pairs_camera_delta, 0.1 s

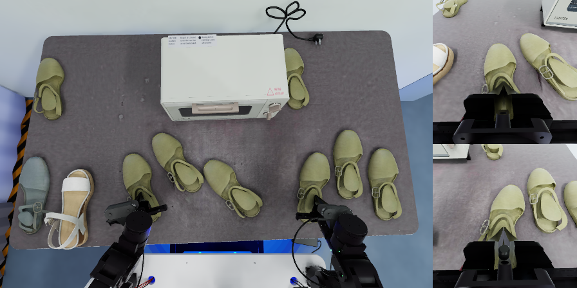R 323 178 703, 2 -51 86, 100 5 1, 0. L -243 169 701, -18 -52 84, 97 -23 7, 0. Camera 761, 1 -18 -98

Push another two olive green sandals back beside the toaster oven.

R: position x=+4 y=-29 z=+12 rotation rx=+2.0 ry=+0.3 rz=-0.4 | L: position x=-16 y=-22 z=+15 rotation rx=+0.4 ry=+0.6 rz=+0.3
